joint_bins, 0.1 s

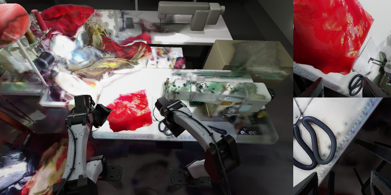R joints 34 82 64 -74 16 85, 215 -142 125, 12 -25 -96, -78 -63 6, 60. L joints 14 56 51 -53 27 -45, 250 215 185, 57 -32 -76, 57 -51 65, 45. Camera -134 5 917, 56 2 -83, 5 -100 2

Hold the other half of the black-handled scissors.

done
